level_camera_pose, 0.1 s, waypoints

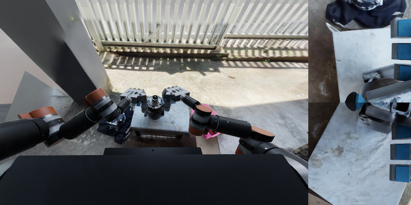R 93 592 416, -2 94 -33, -20 -33 -92, 48, tips -99 -58 140, -108 -124 141, -79 -137 137, -52 -152 133. L -77 590 403, 3 95 -32, -32 31 89, 48, tips -100 60 139, -107 128 140, -76 137 136, -46 146 129. Base. Camera 964, 0 79 61, 100 0 0
R523648354498594467480467408048t500500500i500500500m500500500r500500500 L481647351503595468468531589048t500500500i500500500m500500500r500500500 B500500500

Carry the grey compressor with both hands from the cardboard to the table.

R523648354498594467479467408049i499499500 L481648350503595468468532589049
